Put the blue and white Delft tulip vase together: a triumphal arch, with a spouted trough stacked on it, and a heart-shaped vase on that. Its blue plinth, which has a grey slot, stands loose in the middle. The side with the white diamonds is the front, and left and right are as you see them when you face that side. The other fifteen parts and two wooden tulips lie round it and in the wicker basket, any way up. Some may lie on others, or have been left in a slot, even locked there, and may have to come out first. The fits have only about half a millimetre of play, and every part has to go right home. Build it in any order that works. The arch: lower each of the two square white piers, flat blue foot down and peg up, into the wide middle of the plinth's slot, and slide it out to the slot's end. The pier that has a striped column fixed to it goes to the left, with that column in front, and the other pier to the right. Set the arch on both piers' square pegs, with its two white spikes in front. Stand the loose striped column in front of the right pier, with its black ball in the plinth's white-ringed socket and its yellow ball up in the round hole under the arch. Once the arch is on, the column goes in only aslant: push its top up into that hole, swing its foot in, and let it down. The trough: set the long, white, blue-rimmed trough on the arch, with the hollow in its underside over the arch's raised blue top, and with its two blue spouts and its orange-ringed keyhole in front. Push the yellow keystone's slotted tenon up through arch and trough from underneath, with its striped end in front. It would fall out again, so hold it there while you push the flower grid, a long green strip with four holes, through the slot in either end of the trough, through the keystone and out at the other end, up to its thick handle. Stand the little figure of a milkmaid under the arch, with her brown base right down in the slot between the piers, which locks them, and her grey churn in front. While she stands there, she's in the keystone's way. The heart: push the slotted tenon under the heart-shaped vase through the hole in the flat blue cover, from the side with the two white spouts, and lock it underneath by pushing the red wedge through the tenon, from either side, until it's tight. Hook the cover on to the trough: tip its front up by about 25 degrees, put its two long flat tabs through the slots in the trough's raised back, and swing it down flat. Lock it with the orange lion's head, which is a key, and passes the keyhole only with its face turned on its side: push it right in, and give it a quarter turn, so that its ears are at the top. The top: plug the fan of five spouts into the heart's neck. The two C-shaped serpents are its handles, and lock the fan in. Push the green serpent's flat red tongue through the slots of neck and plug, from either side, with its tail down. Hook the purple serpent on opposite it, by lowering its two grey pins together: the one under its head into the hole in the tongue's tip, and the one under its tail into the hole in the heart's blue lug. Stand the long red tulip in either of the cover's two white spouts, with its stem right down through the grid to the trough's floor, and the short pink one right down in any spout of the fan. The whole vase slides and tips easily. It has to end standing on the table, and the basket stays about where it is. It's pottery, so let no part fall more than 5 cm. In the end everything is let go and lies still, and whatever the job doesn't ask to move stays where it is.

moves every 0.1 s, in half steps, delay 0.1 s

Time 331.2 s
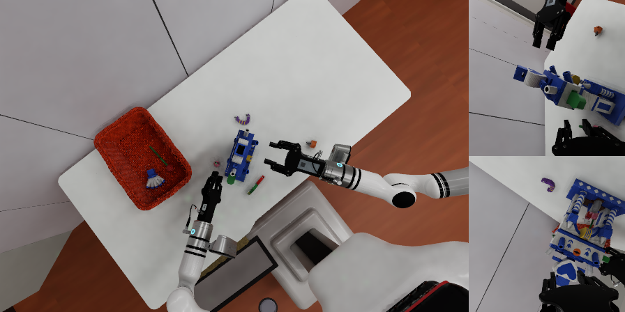C585 R522654263405510530479549415043e648624249 L487676249523534591532586460026e507639138

R528524505533496484500
R529526507533496484500
R529526507534494482500
R529524507534494482500
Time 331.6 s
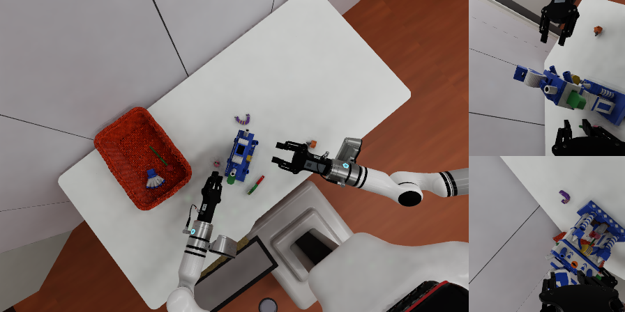C585 R529659265406515529491573432043e652621250 L487676249523534591532586460026e507639138

R529524507531494483500
R529524507531492483500
R529524507533492484500
R529524507535492484500
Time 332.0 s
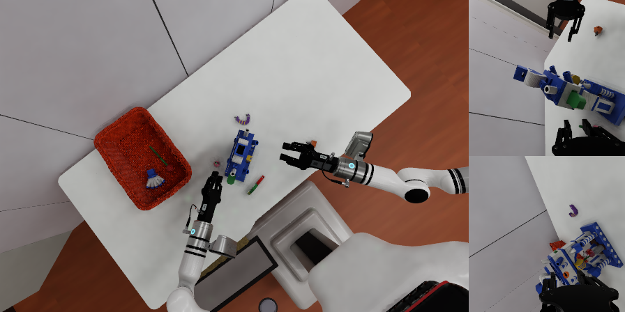C585 R534664266406519528504588452043e655618251 L487676249523534591532586460026e507639138

R529524507534492482500
R529524507534492482500
R528524505531492483500
R529526507531492483500
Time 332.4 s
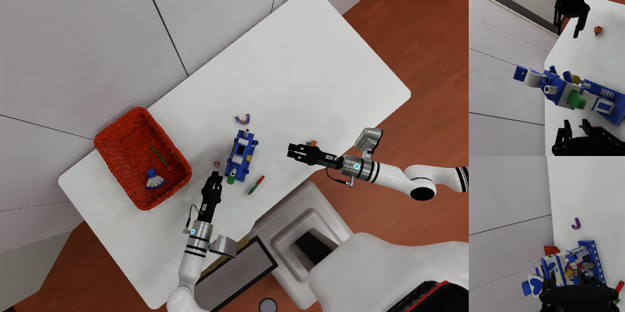C585 R540668267407524528516595474043e658615251 L487676249523534591532586460026e507639138

R529524507533490484500
R529524507533490484500
R529524507531490483500
R530524505531488483500
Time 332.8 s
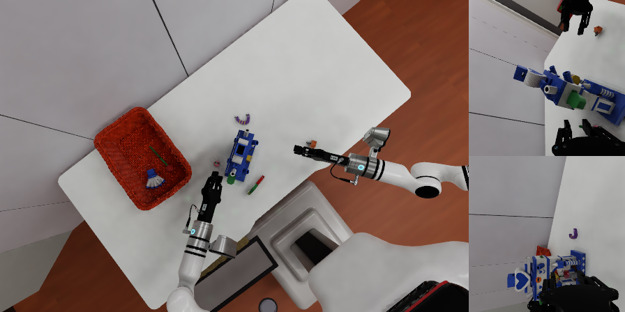C585 R545673268408528528529596500043e660613251 L487676249523534591532586460026e507639138

R530524505533488484500
R529524507533488484500
R529524507531488483500e503488509
R529524507531488483500
